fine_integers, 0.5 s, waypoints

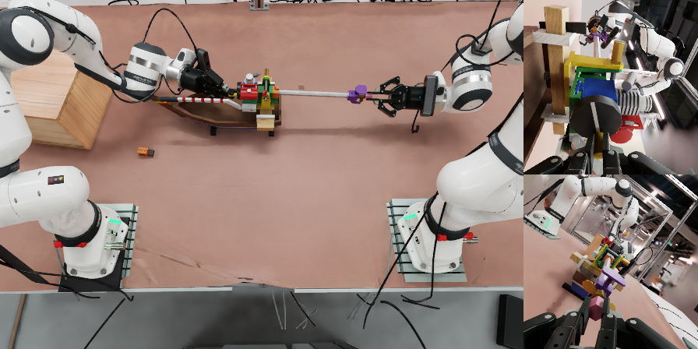R 397 -362 153, 6 100 2, 85 -6 52, 17. L 403 97 171, -46 -88 8, 16 1 99, 13. Camera -225 8 1027, 37 -1 -93, -2 -100 0
39703,-36231,15267,-9405,-15687,-16573,1729,40298,9733,17050,14860,-2548,-4995,1281

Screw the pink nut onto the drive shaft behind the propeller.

39671,-36289,15409,-9320,-15697,-16663,4162,39930,9621,17238,14747,-2599,-5101,0
